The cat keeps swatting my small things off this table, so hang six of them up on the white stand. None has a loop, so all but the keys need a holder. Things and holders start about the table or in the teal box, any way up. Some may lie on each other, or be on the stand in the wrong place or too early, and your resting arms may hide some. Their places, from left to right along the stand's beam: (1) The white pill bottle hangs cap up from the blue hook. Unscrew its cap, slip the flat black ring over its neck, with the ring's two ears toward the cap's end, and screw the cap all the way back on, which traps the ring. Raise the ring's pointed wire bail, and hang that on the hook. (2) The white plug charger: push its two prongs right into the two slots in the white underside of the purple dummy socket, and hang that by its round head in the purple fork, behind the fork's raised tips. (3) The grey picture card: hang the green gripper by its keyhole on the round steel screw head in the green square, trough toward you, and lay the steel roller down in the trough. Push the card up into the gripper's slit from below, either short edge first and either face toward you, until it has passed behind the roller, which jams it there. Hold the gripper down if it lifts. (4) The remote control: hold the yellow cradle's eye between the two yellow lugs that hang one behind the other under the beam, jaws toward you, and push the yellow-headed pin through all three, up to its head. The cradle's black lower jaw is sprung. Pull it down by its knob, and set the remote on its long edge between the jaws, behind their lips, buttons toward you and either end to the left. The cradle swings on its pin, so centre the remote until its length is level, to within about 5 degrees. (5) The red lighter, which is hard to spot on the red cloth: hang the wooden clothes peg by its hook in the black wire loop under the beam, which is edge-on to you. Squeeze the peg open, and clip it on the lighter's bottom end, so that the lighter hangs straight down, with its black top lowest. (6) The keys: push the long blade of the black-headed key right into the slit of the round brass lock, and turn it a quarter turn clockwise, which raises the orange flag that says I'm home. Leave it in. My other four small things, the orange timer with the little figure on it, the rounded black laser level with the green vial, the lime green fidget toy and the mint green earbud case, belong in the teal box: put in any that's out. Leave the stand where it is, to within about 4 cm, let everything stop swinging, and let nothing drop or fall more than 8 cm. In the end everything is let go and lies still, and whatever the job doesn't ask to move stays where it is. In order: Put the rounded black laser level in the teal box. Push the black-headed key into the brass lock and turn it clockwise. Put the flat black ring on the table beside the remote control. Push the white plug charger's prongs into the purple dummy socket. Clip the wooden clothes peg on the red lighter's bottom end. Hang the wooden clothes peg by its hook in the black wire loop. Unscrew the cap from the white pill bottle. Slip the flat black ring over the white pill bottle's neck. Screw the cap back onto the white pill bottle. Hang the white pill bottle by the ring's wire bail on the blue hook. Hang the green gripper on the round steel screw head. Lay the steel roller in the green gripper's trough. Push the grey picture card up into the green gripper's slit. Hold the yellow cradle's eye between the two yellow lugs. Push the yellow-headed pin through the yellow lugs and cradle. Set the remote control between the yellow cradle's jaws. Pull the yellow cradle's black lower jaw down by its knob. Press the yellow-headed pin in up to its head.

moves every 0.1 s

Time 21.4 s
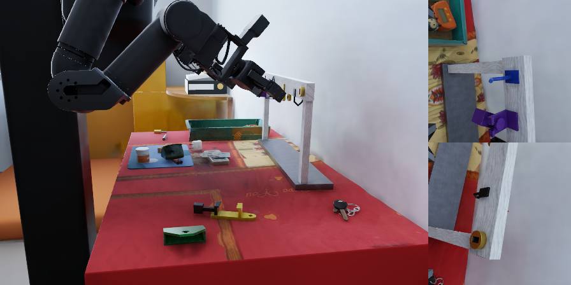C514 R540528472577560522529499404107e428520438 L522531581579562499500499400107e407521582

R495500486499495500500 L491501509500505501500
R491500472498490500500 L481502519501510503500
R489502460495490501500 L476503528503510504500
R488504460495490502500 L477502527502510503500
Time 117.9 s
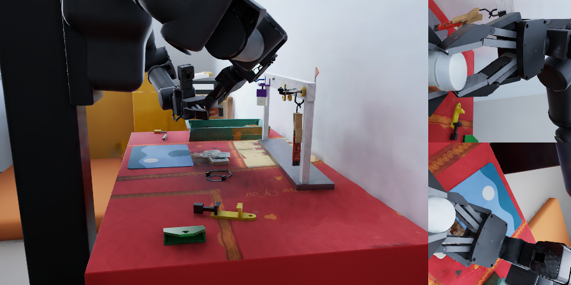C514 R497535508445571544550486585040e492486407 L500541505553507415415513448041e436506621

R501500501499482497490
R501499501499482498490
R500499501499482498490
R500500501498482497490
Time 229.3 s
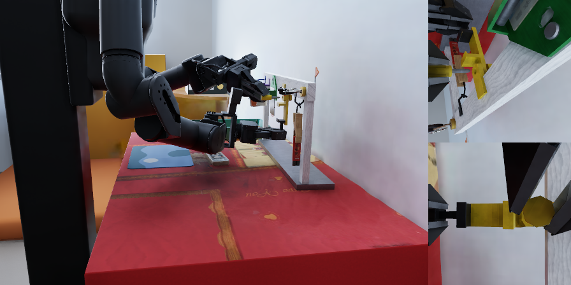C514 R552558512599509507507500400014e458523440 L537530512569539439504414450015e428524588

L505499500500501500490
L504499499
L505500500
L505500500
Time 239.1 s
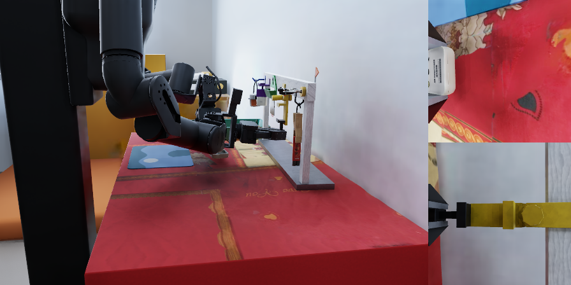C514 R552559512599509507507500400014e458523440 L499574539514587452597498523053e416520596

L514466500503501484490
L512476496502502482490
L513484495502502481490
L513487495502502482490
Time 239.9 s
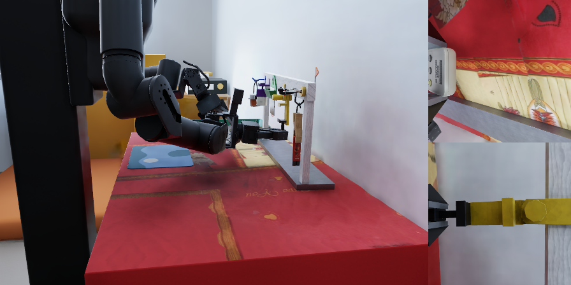C514 R553558511599509506506499400014e458523440 L510563539553574458584448515054e407515601

R496501503 L521478493502502478490
R496501504 L524474493501502476490
R495501505 L524474493501502477460e496500498
R495501506 L523476494501502478460e497501496
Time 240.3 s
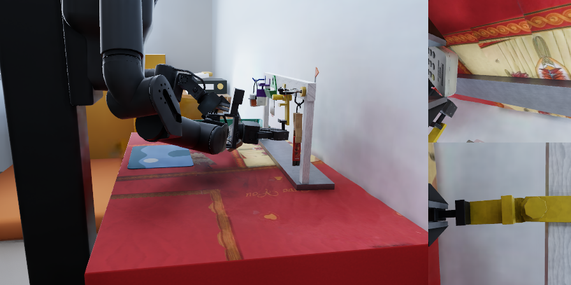C514 R553558511599509506506499400014e458523440 L518556537571556458565425510054e406513602

R495501506 L523476495501501477460
R498500501 L515489499503501481460
L513491497503502482472
L500500500500500500485
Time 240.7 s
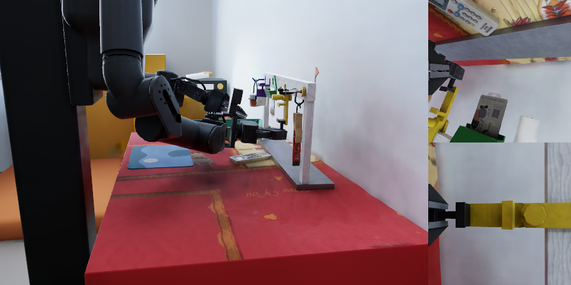C514 R552558512599509507507500400014e458523440 L524550536583538458545411507001e406514602

L500500500500500500500
L504493499500500494500
hold
hold
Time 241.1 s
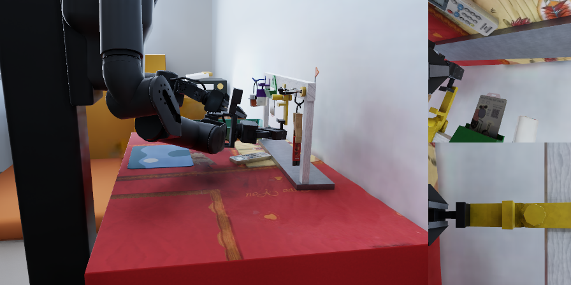C514 R552558512599509507507500400014e458523440 L524549536584536459542410508000e406514602

hold
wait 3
R500501500500499501517
R500501500500499501517
R500500500500500500514
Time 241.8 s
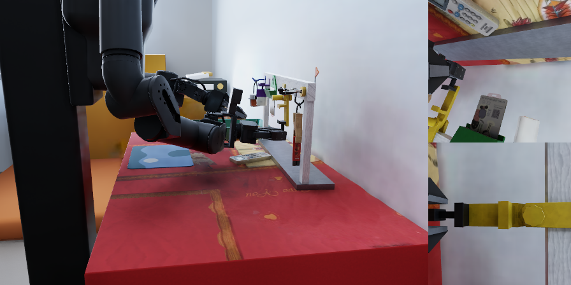C514 R552558512599510508508500400028e458523439 L524549536584536458542410508000e406514602

hold
hold
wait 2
R489499499
R476498498
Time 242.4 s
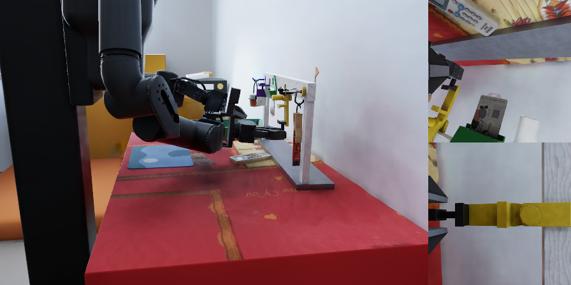C514 R549558512599509507507500400030e456523438 L524549536584536458542410508000e406514602

R466504500499496504500
R464508501498493507500
R476506500499495505500
R478509503498493507513
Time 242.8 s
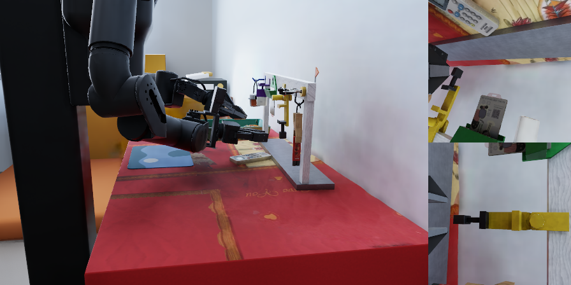C514 R537560512598517514515499401032e451521431 L524549536584536458542410508000e406514602

R474514505497489511513
R468516505496487512520
R468516505496487512514
R470514504497488511519e492490481
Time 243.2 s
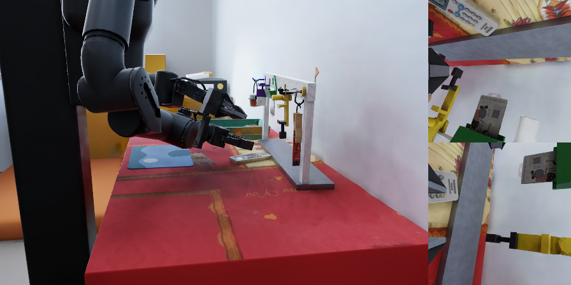C514 R525567515589534530533497406054e450517423 L524549536584536458542410508000e406514602

R475511503498490509513e493492485
R481510501498493507508
R491505501499496504500
R491504502499496504512
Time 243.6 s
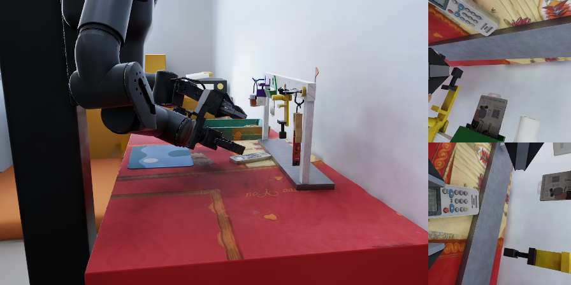C514 R518571515582543537542499409066e448515418 L524549536584536458542410508000e406514602

R490505502499495504512
R490504501499496503508
R492504501499497503500
R493503501499497503500
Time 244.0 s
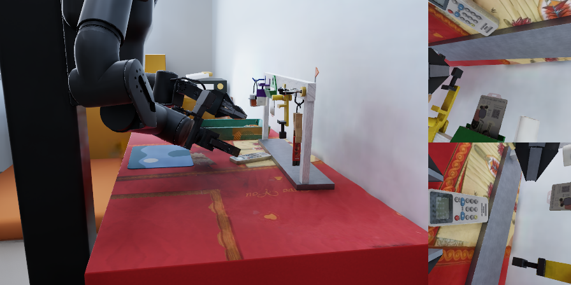C514 R514572516578547541547499411076e449514417 L524549536584536458542410508000e406514602

R494503501499497502500
R495503501499497502500
R495503501499498502500
R497501501500498502500
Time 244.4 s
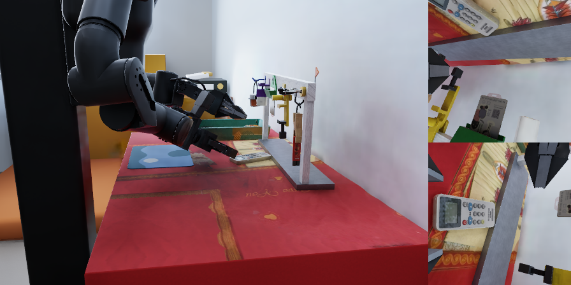C514 R512574516575550543550500413076e449513416 L524549536584536458542410508000e406514602

hold
hold
hold
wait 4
R507505505500501500500
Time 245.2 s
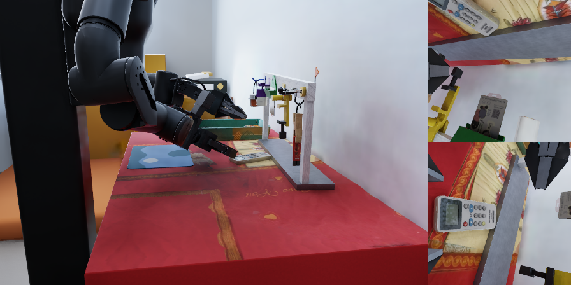C514 R512574517575551543550500414076e450513416 L524549536584536458542410508000e406514602

R513509509500502500500
R513508508
R511506506
R510506505499501499500
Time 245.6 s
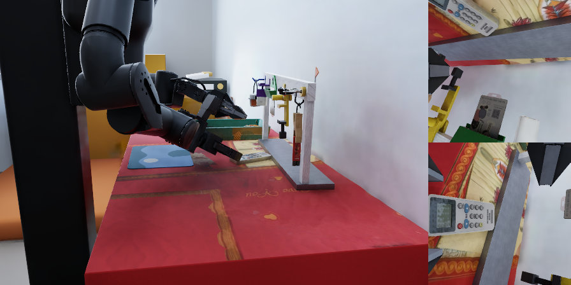C514 R516577520575550542549500413076e451516420 L524549536584536458542410508000e406514602

R509505505
R507505504
R506504503500501500500
R506503502
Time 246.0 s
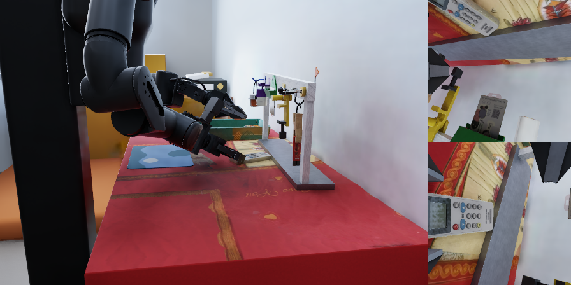C514 R519579521576550541548499412076e452517423 L524549536584536458542410508000e406514602

R506502502
R506503502
R505503503
R503501502500500500460
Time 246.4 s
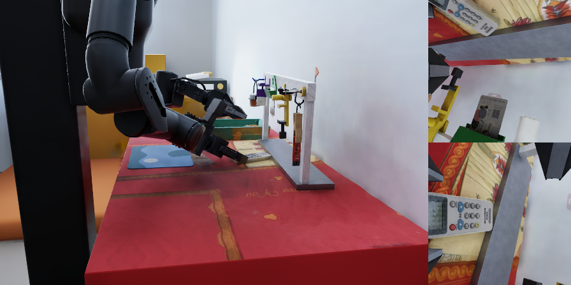C514 R520580522576551541548499412070e452518424 L524549536584536458542410508000e406514602

R502500500500500500460
R501500500500500500460
R500500500500500500460
R500500500500501500460
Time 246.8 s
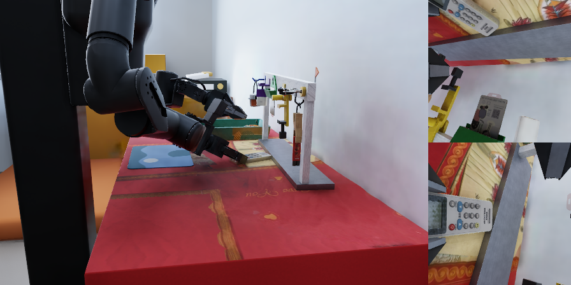C514 R521580522576551541548499412053e453518424 L524549536584536458542410508000e406514602

R501500500500501500460
hold
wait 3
R497485498
R495470496500499499490
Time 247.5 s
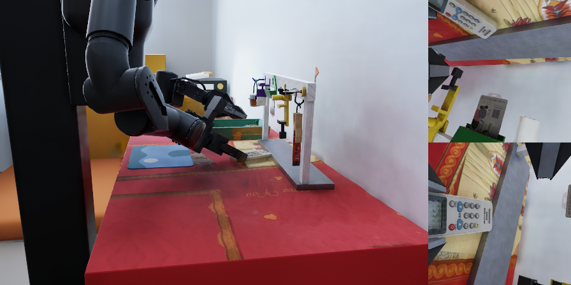C514 R520576522576551540547499412053e453517423 L524549536584536458542410508000e406514602

R496476498
R501481495497496493490
R503479492493492488490
R507480491492491486490
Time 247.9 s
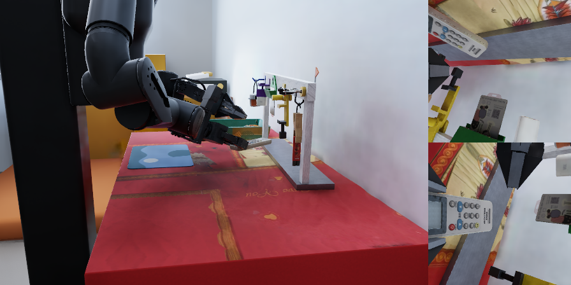C514 R521567519579544544553488416053e455514417 L524549536584536458542410508000e406514602

R508484492492491485490
R508489492492491485490
R508490492492490485490
R508490491492490485490 L499506500508502499514
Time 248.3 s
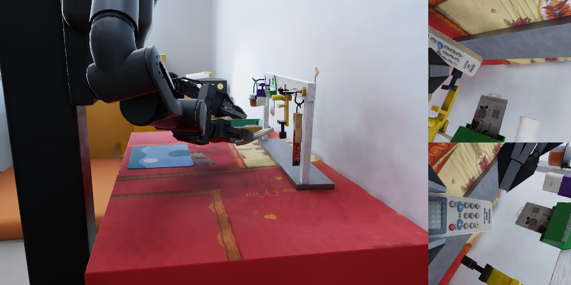C514 R524562516581531550559466427053e459509412 L524549536584536459542409505001e406514602

R508490491492491485490e506490489 L498512500516503498507
R508491491492491486490e505491490 L497514498518503498507
R509491490492492486490 L498512496517503498500
R510490490491491485490 L500510495517503497500
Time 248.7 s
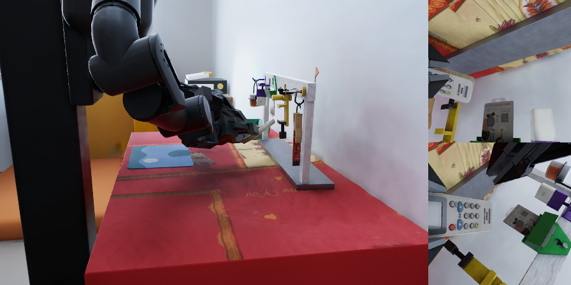C514 R528558512579521558558445440053e462505408 L524554535584543466538410479008e408515601

R509490492491491485490 L502510495517503495500
R509490491492491485490 L503509493517502495507
R508491491492491485490 L503508492517502495507
R509491490491491485490 L504506490517502494509
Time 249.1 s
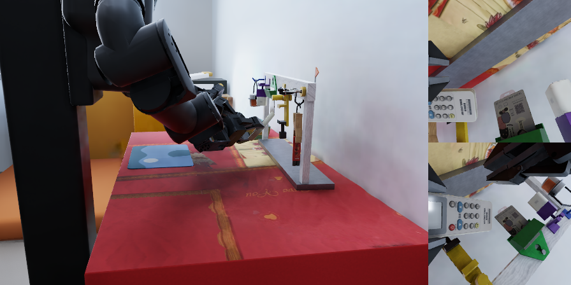C514 R531554509574511566551426455053e466501404 L525557533586544474529416455015e411518597

R509490491492491486490 L505507491517501494505e504508482
R509490491492491485490 L506506490516501494507e504508481
R509491491491491485490 L506506490517501495505
R509491491491491485490 L507504489517501494500
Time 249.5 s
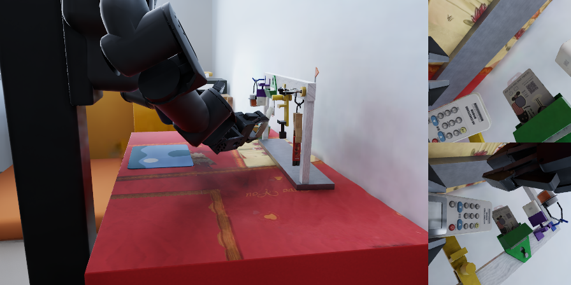C514 R534550506566504575538412471053e470496401 L528559529590540484521428434023e414521590

R509490491492491485490 L508503488516501493500
R509491491492491486490 L508503489516500493505
R510491490492491485490 L509503489517500493500
R510490490492491485490 L510502488517500493506
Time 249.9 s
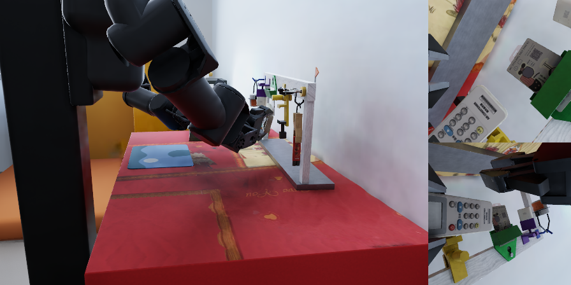C514 R537546502556500583520403486053e473491399 L532559525594533493513445418028e419524583

R510490490491491485490 L510502487516500493500
R509490491491491485490 L510501487516500493500
R510490490492492485490 L510501487517499493500
R507494494496496491490 L511500487517499493505
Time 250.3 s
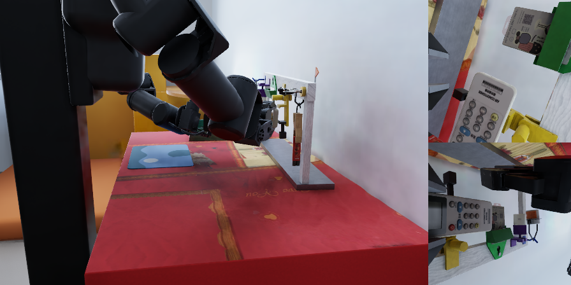C514 R540542499546500589501400499053e476487397 L536559519597523501509466406031e425526577

R504497497 L511500486516499493505
L511500487515499493500e526502490
L509500489513499494500e526501494
L509498490511500495500
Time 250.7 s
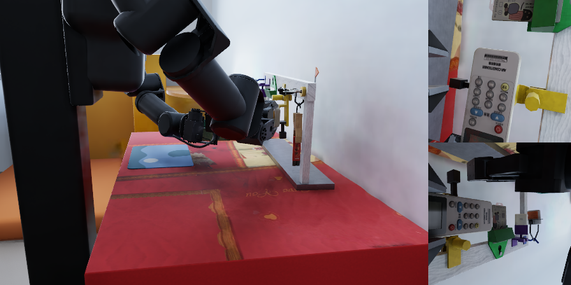C514 R541542498545499589500400499053e476487397 L540559515599513507508486401034e434527572

L504499494505500497500
L503500496504500498500
L503500496505499498500e514499500
L504499495505499497500e517499500
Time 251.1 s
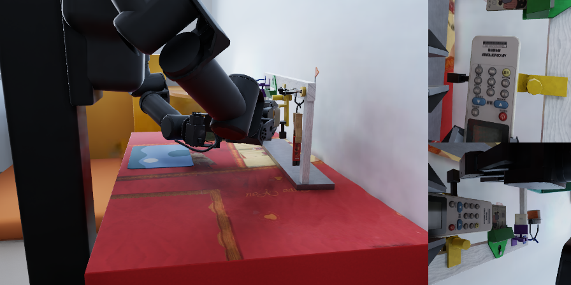C514 R541542498545499589500400499053e476487397 L541559513599509508509492401034e438527570

L505498494506500497500
L504499495506500497500
L504499495505500497500
L502501498503500499500
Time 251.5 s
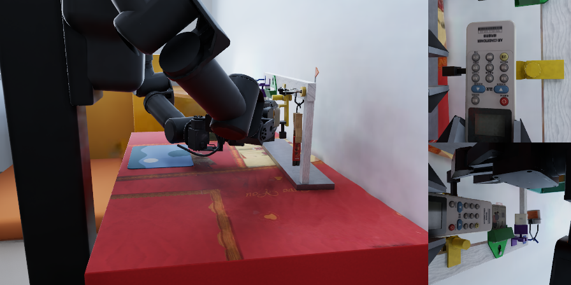C514 R541542498545499589500400499053e476487397 L543558511599505509509500400034e442526569

Le508499503
Le507499504
L501498500
hold
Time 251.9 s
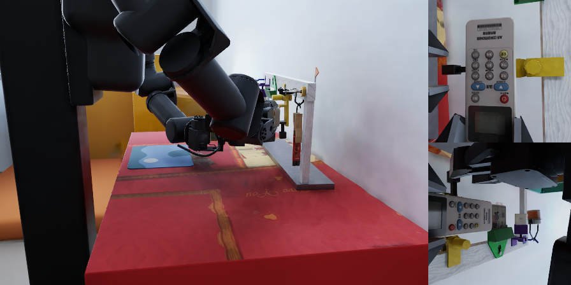C514 R541542498545499589500400499053e476487397 L543558510600505509509500400034e444526569

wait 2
L507500502
L514500502
L516499502
L513499503
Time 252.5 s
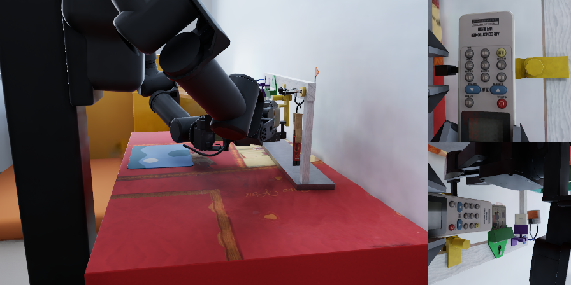C514 R541542498545499589500400499053e476487397 L547558511600505509509500400035e446526569

L510500502e513497502
L507500502e513497503
L506498500
L505501501
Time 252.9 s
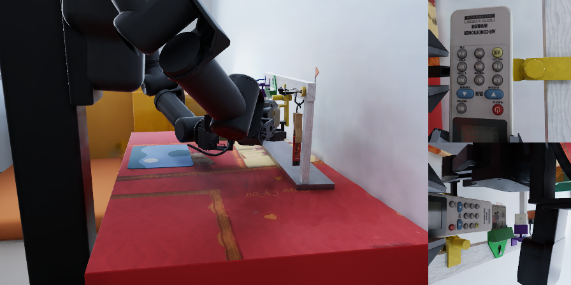C514 R541542498545499589500400499053e476487397 L550558512599505509509500400035e450525569

L506501501
L506500500
L507500501
L504500501500499500466e509498501
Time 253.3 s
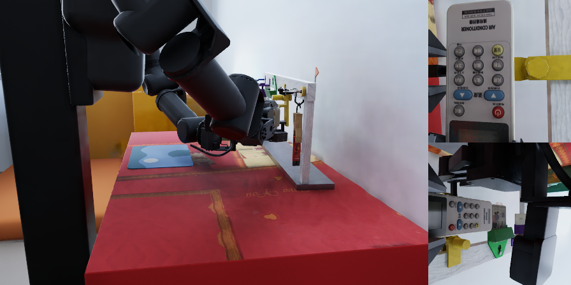C514 R541542498545499589500400499053e476487397 L552559512599505509509500400028e452525569

L502500501500499500466e507498503
L501499498500501500478
L500501500500500500487
L500500500500500500487
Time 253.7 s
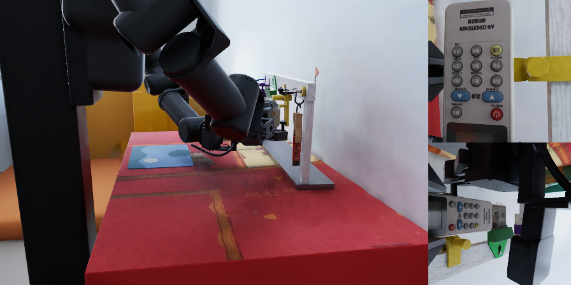C514 R541542498545499589500400499053e476487397 L553559512599505509509500400014e453524569

L500500500500500500487
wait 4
L499504500
L498509500500501501490
R502504504 L498513500
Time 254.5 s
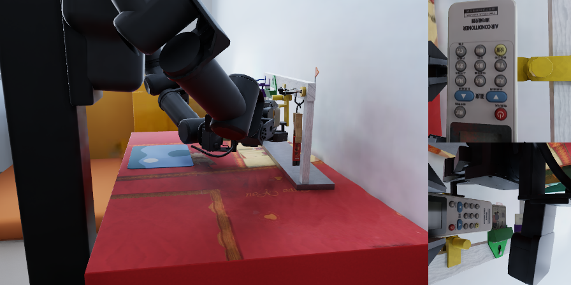C514 R541542499545499589500400499053e477487398 L553560512600505509509500400014e453524568

R503508508499499500490 L497514500
R504509510 L496514500500500502490
R505508510 L496515500500501503490e503499499
R507505507 L496511501e504499501
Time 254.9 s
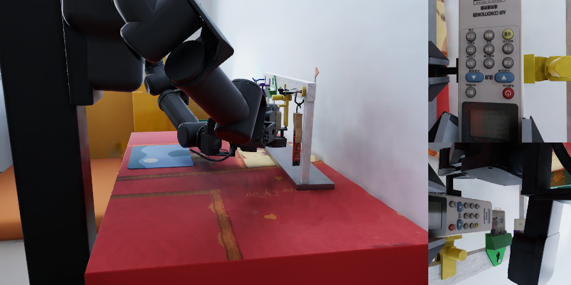C514 R543545502544500590500400500053e478490400 L552564511599507508508499400014e454524567

R509503503 L498505501
R510501500 L499503501
R509500501 L499503501
R508499501 L499503501
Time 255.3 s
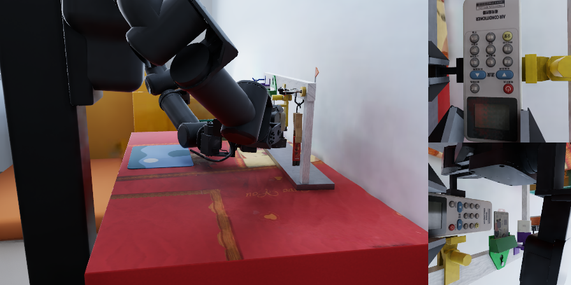C514 R546546503544500590500400500053e480491402 L552564512599507508508499400014e454524567

R507499501 L499503501
R507500500 L499503501
R507500500 L499502501e506498501
R506500500 Le507498502
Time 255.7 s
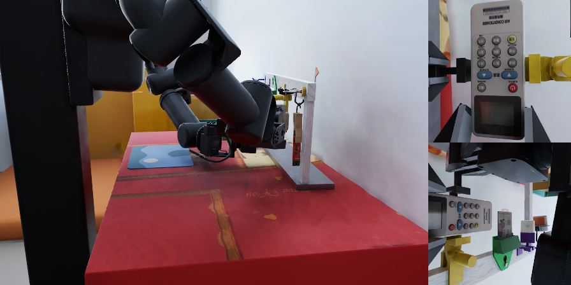C514 R548546503544500590500400500053e481492403 L552565512599508508508499400014e455524567

R503499501
hold
hold
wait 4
R500499500 L500497500
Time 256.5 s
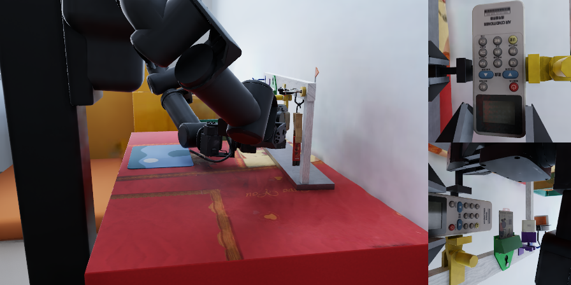C514 R549546503544500590500400500053e481492403 L552565512599508508508500400014e456523568

R500498500 L500495500
R500497499 L500493500
R501497499 L500493500
R501498499 L500493500
